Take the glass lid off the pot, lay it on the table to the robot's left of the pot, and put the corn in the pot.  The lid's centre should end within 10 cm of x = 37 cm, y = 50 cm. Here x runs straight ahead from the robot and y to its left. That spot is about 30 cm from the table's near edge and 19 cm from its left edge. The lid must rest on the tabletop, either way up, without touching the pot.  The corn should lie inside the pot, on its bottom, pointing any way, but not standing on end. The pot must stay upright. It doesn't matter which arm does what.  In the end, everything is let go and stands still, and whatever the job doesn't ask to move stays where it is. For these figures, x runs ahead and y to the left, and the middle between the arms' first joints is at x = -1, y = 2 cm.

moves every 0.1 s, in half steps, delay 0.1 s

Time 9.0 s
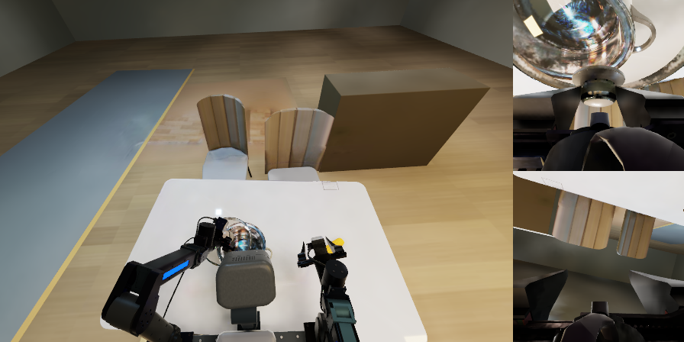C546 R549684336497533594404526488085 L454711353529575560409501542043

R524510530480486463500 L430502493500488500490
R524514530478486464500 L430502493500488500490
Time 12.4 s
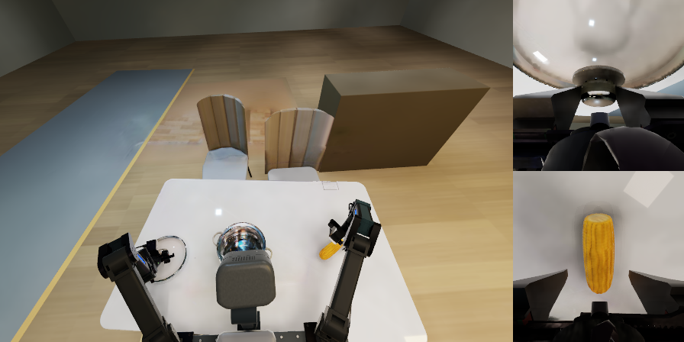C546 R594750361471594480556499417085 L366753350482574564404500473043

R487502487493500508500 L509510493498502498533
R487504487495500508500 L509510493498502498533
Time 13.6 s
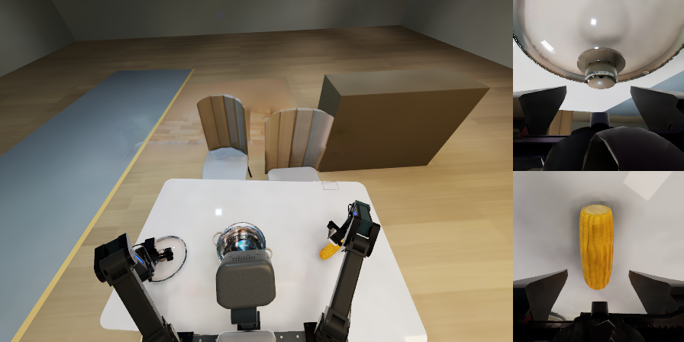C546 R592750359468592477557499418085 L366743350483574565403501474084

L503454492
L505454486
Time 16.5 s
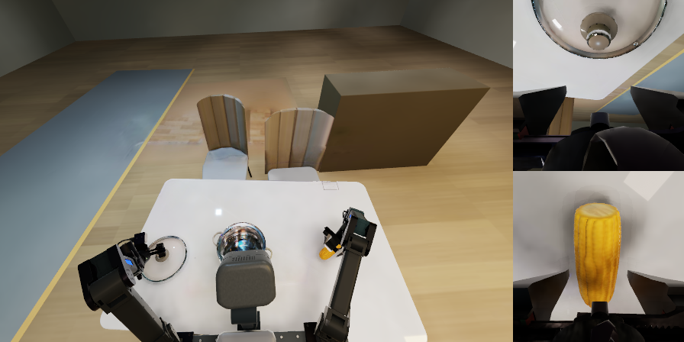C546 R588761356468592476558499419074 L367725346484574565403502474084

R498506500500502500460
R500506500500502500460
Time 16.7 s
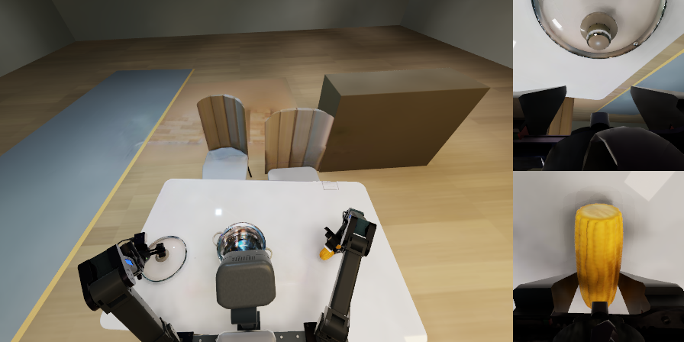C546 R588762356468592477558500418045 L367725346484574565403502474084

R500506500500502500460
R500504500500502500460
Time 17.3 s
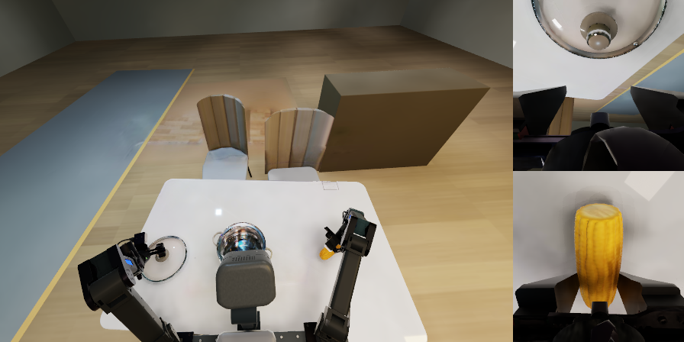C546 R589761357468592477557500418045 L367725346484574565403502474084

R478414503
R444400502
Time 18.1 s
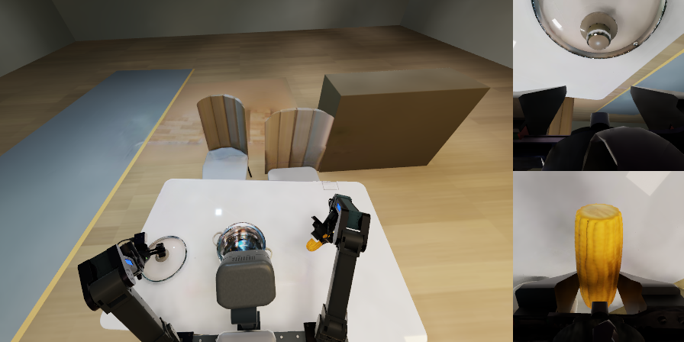C546 R564731356468592477558499419045 L367725346484574565403502474084

R426448493
R458470495
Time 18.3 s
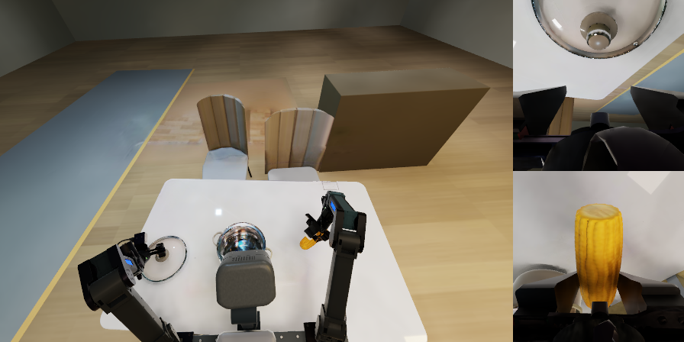C546 R556725355468592477558499419044 L367725346484574565403502474084

R456476497
R444476496
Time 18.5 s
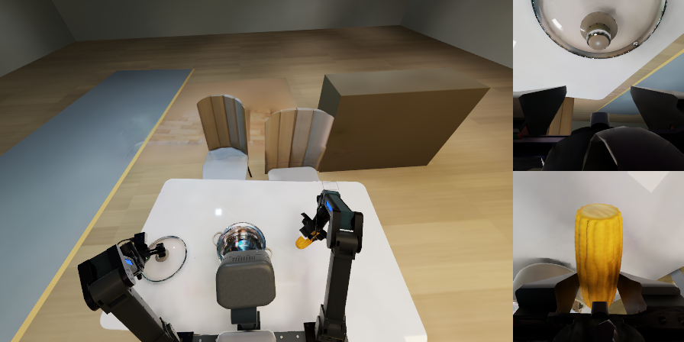C546 R552724355468592476558499418044 L367725346484574565403502474084

R426478499
R422480501
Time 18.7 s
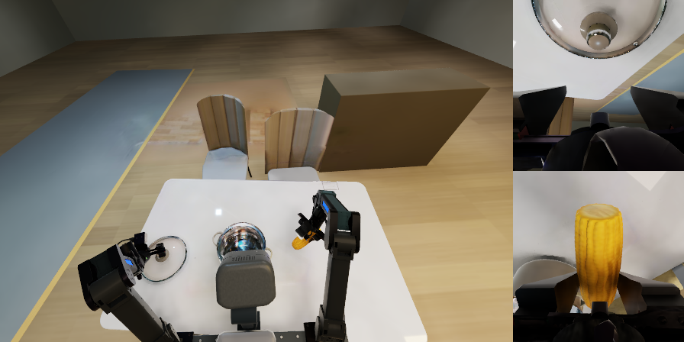C546 R546722354469592475558498418044 L367725346484574565403502474084

R426486499
R426490499
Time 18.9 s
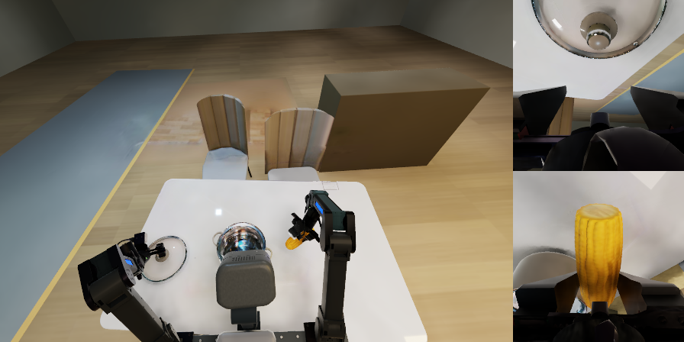C546 R537721353469592475558498419044 L367725346484574565403502474084

R426490501
R424490503
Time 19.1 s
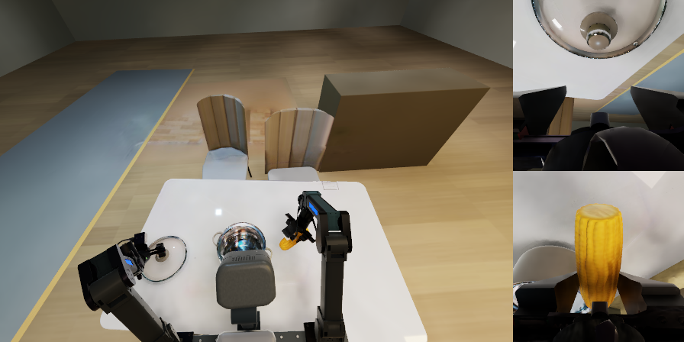C546 R530721353469592475558497419044 L367725346484574565403502474084

R424490503
R424490501
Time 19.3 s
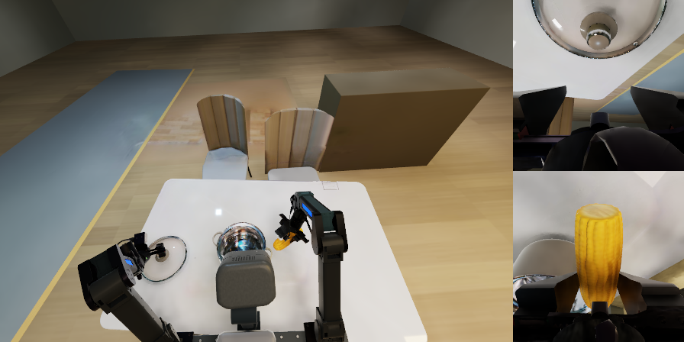C546 R525721353469592475558497419044 L367725346484574565403502474084

R424490501
R424492501
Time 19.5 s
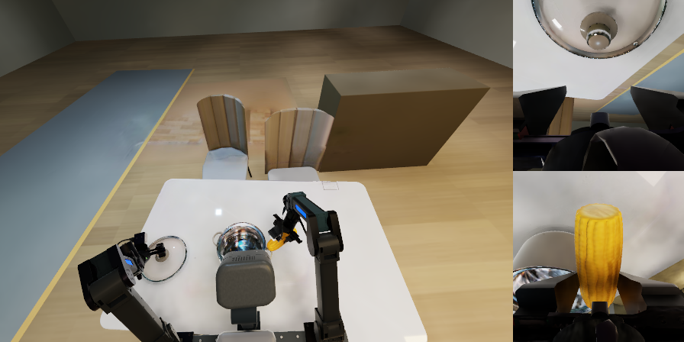C546 R518721352470592475558497419044 L367725346484574565403502474084

R422492503
R422494501
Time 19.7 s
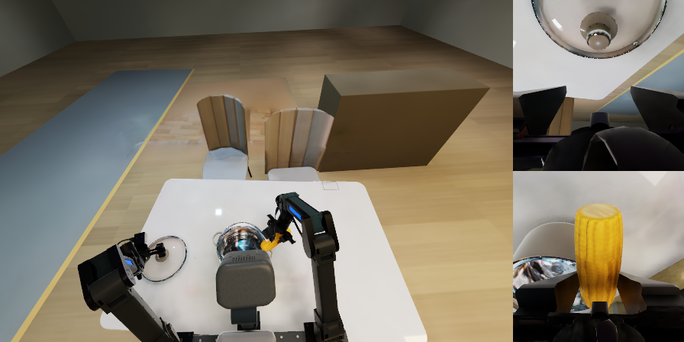C546 R510721352470592476558498419044 L367725346484574565403502474084

R422494501
R422494501
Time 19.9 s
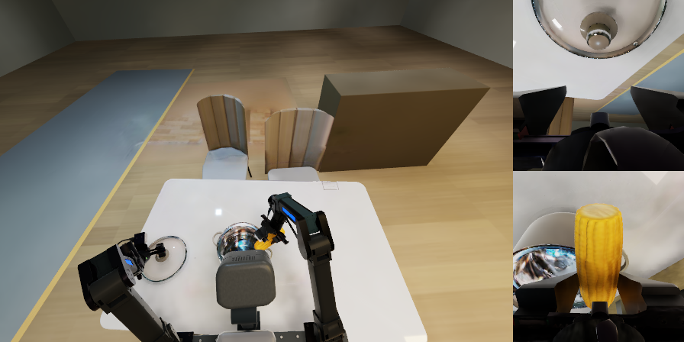C546 R503721352470592476558498419044 L367725346484574565403502474084

R422496501
R422496501
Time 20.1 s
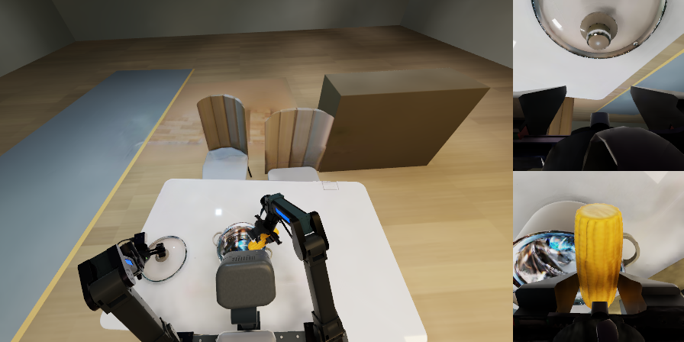C546 R496721351470592476558498418044 L367725346484574565403502474084

R422494501
R428494499
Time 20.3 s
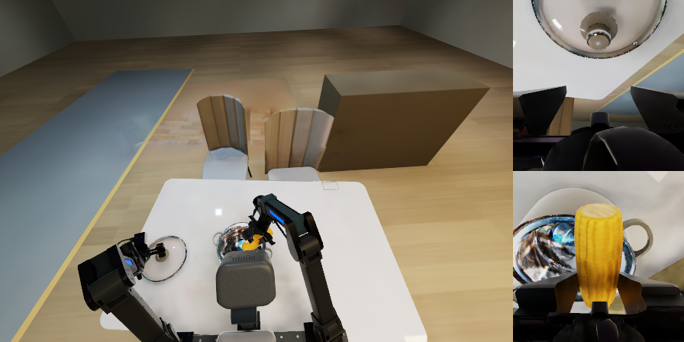C546 R489721351470593477558498418044 L367725346484574565403502474084

R450494501
R460496501
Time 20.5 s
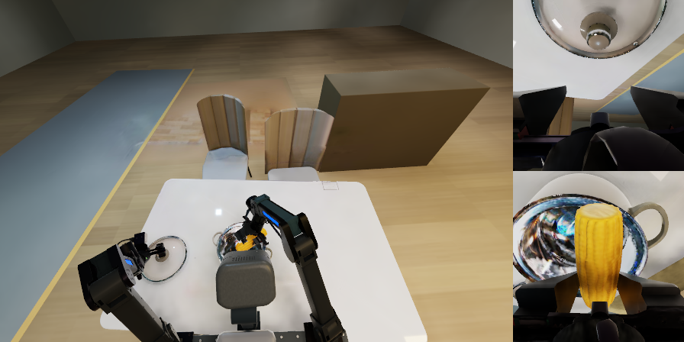C546 R482721351470593477558498418044 L367725346484574565403502474084

R464498504
R462498499
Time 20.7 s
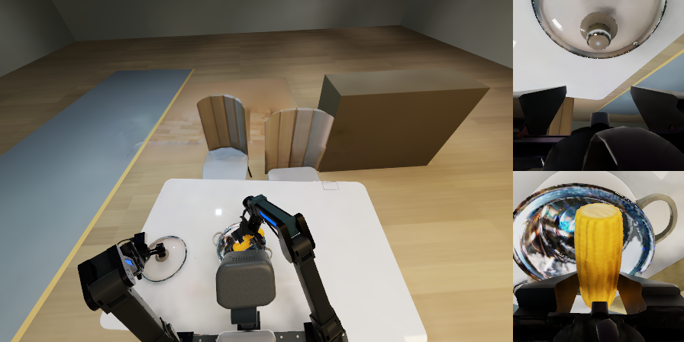C546 R479721351470593477557498418044 L367725346484574565403502474084

R468498498
R474496500
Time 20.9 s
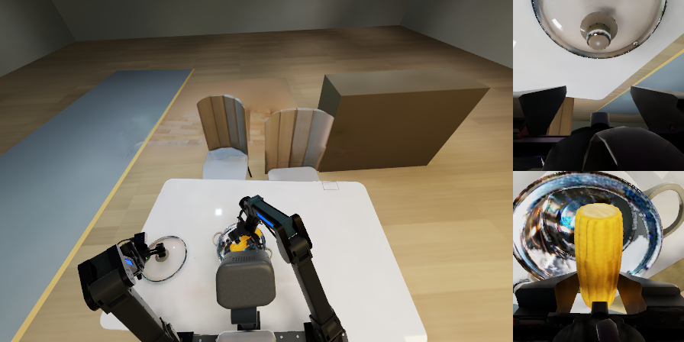C546 R476722350470593477557498418044 L367725346484574565403502474084

R480500503
R482502503
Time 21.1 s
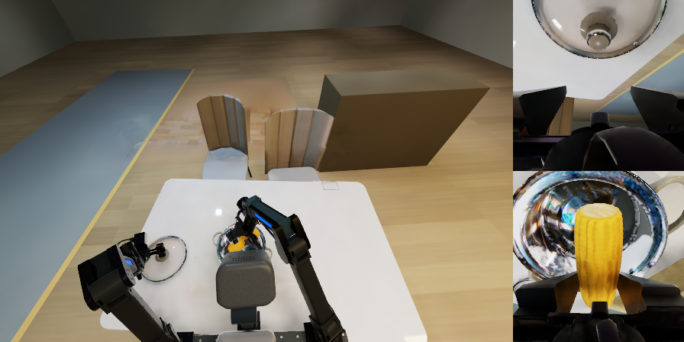C546 R474722350470593477557498418044 L367725346484574565403502474084

R482504503
R480502503
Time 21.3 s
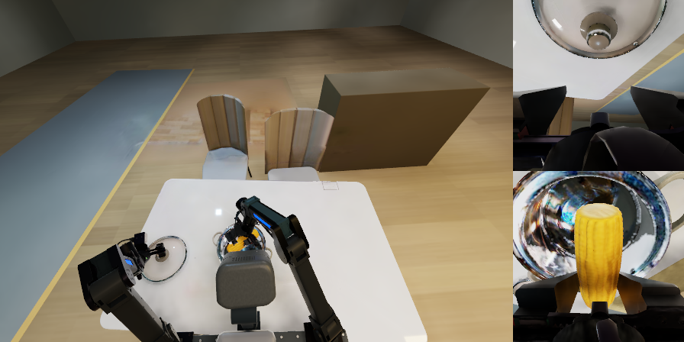C546 R473723350470593476557497418044 L367725346484574565403502474084

R480502505
R486498505
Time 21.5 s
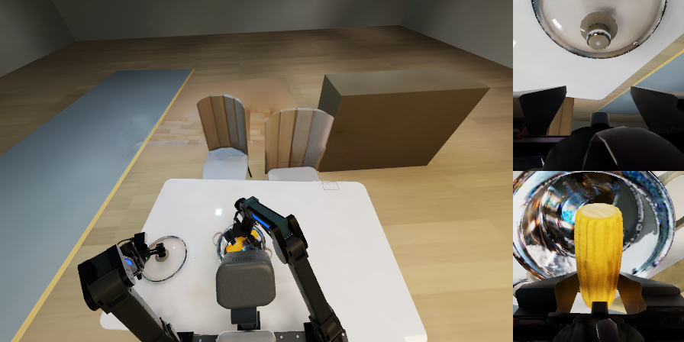C546 R472724350470593476557497418044 L367725346484574565403502474084

R492496505
R494494506
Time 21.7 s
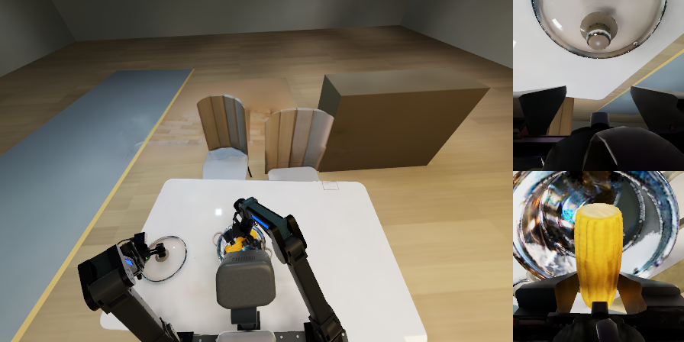C546 R471724350470593476557497418044 L367725346484574565403502474084

R494494506
R494494506
R494494506
R494496504
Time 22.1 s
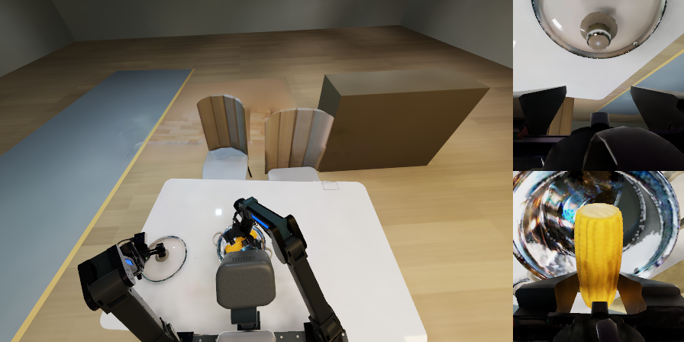C546 R471724350470593477557498418044 L367725346484574565403502474084

R496496502
hold
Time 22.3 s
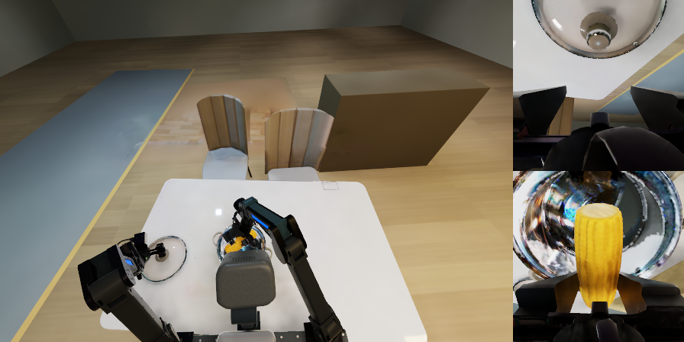C546 R471724350469592477557498418044 L367725346484574565403502474084

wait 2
R500510500
R500524500
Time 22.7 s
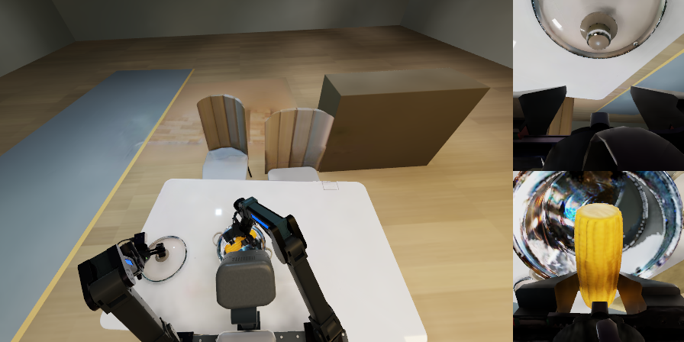C546 R471724350469592477557499418044 L367725346484574565403502474084

R500546500
R500564500
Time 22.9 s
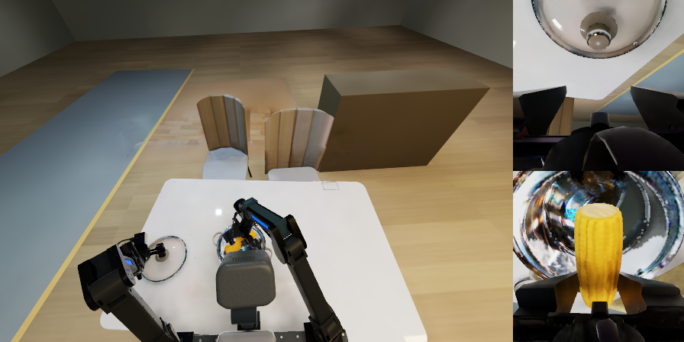C546 R470726351468592478557500418044 L367725346484574565403502474084

R502572500
R502570500
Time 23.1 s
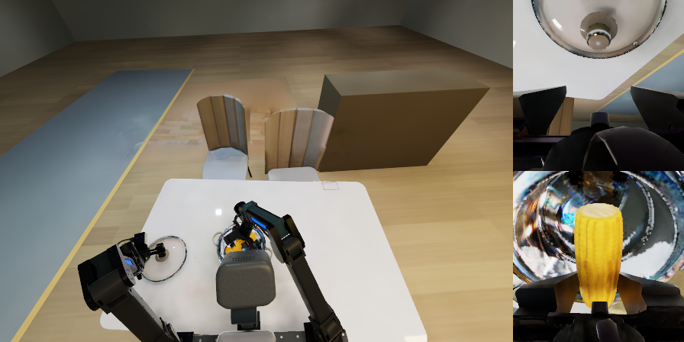C546 R470732350469592477557499418044 L367725346484574565403502474084

R502570502
R502570502
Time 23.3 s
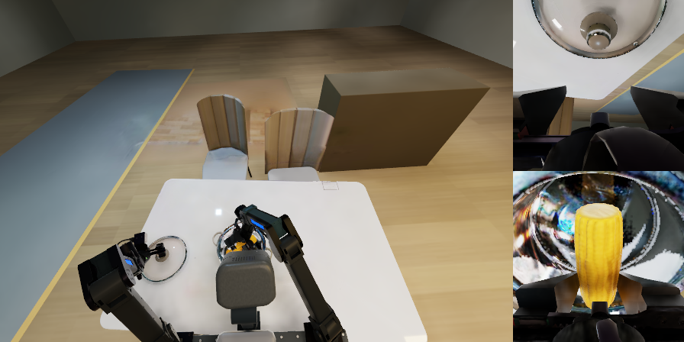C546 R470739350469592477557499418044 L367725346484574565403502474084

R504560502
R504550500
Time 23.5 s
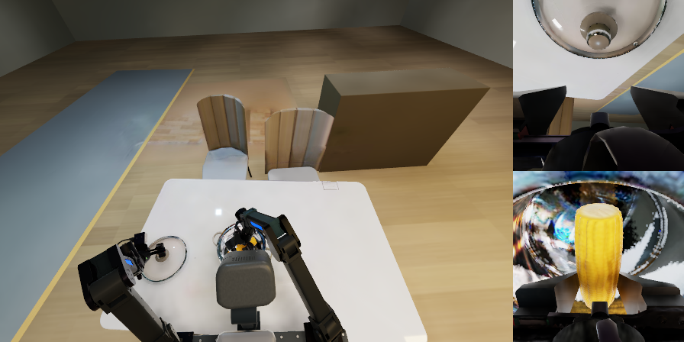C546 R470746350469592477556499417044 L367725346484574565403502474084

R502536500
R502528500
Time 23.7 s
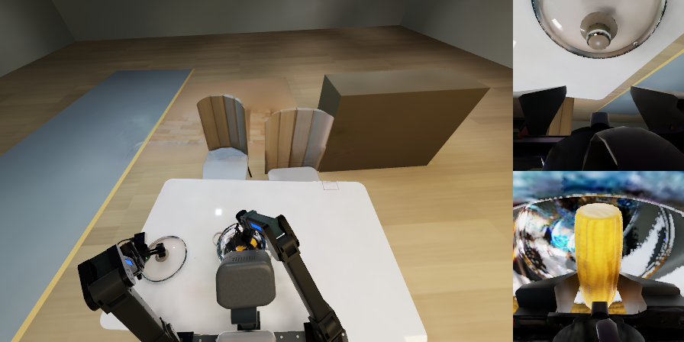C546 R470749350469592477556499417044 L367725346484574565403502474084

R504516498
R504508498
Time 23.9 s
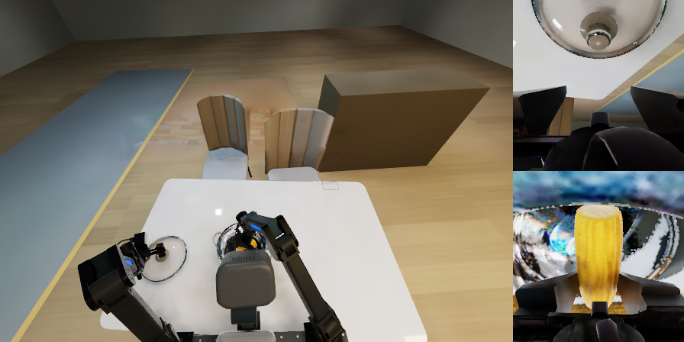C546 R470751350469592477556499417044 L367725346484574565403502474084

R504506500500502500523
R504506498500502500523
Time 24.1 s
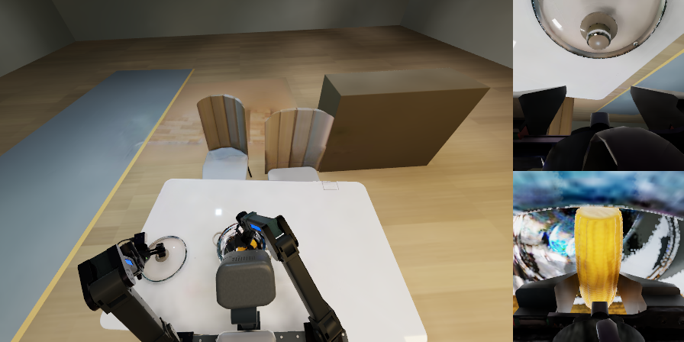C546 R470751350468592477556499417046 L367725346484574565403502474084

R504504498500500498518
hold
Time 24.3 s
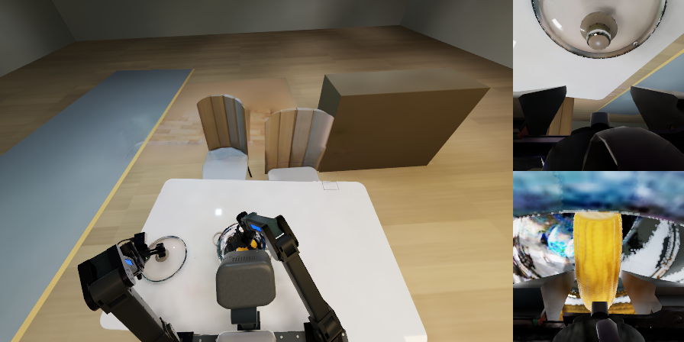C546 R471751350468592478556499417064 L367725346484574565403502474084

hold
hold
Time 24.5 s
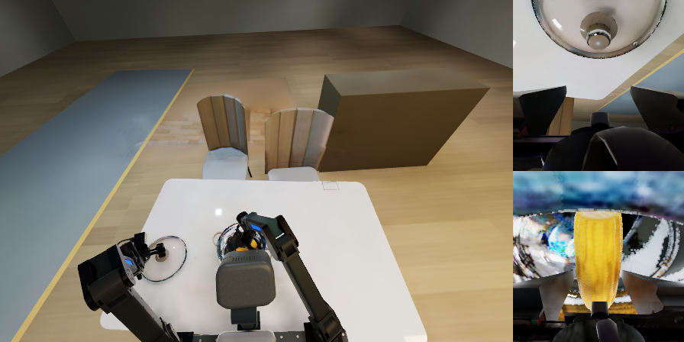C546 R470751350468592478556499417065 L367725346484574565403502474084

hold
R502486500
R502470500
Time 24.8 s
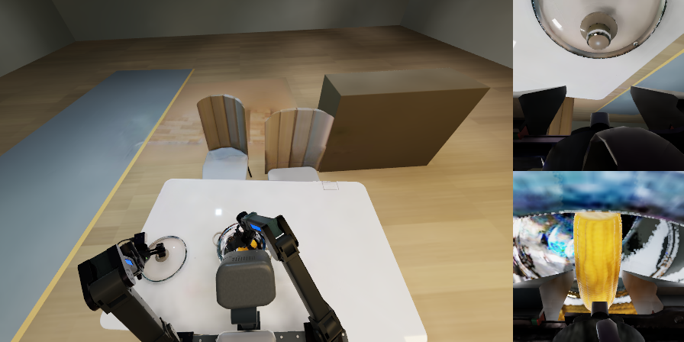C546 R471751350469592477556499417065 L367725346484574565403502474084

R500432502
R498400504
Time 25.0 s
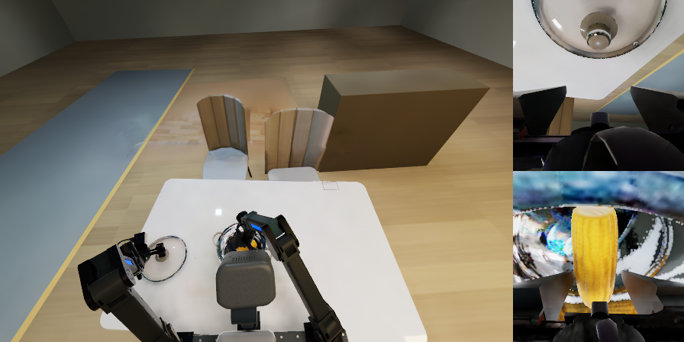C546 R471747350469592477556498417065 L367725346484574565403502474084

R508382505500500502520
R518378503500500500520
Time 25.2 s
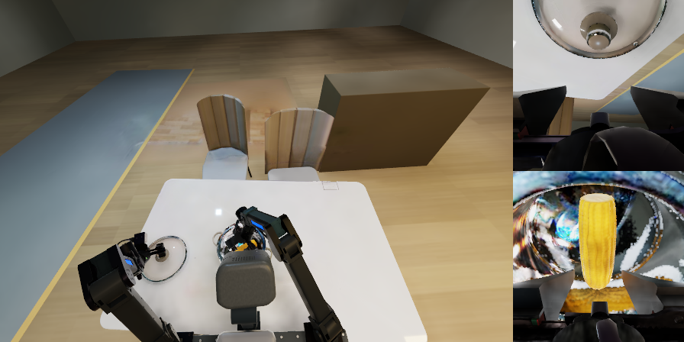C546 R471738351469592478556499417070 L367725346484574565403502474084

R542390507498500500510
R557400512
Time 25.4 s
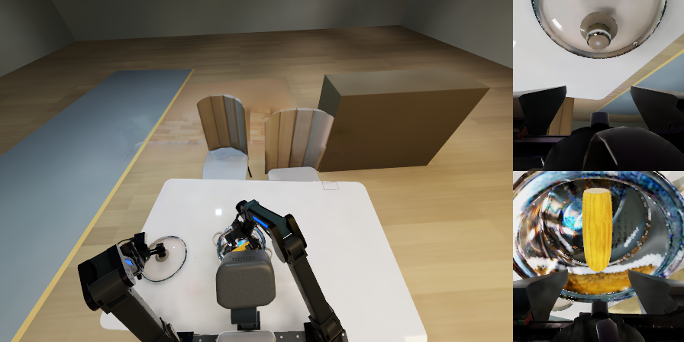C546 R473727352469592478556499417084 L367725346484574565403502474084

R549430509
R536454506
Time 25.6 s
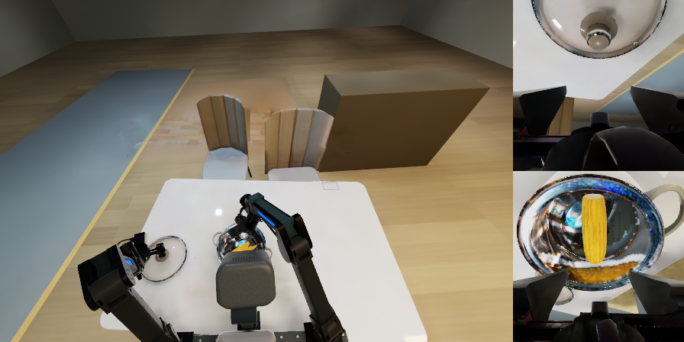C546 R478718353469592478555499417085 L367725346484574565403502474084

R514478499
R504488498
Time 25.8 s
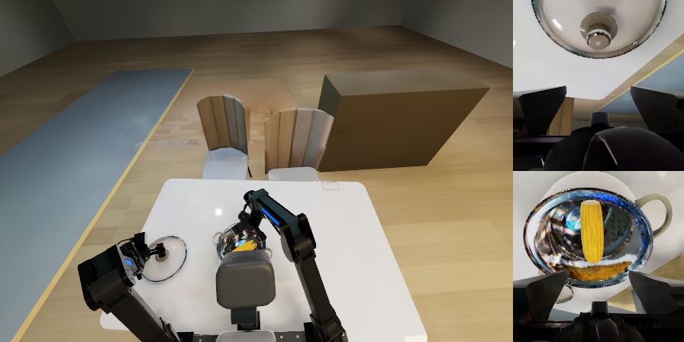C546 R481715354469592477555498417085 L367725346484574565403502474084

R498492500
R498492502
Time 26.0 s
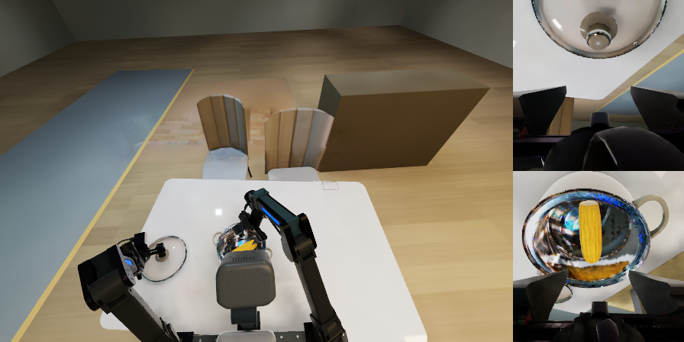C546 R482715353469592477556498417085 L367725346484574565403502474084

R498492502
R498494500
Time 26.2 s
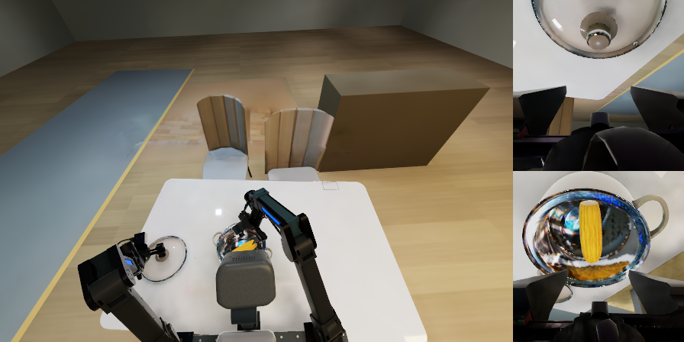C546 R482714354469592477556498417085 L367725346484574565403502474084

hold
hold
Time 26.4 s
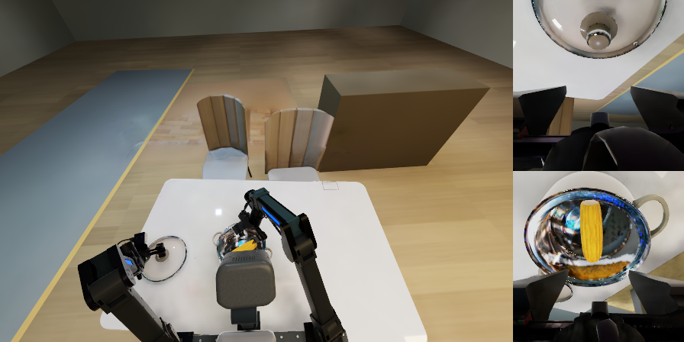C546 R482714354469592477556498417085 L367725346484574565403502474084

hold
hold
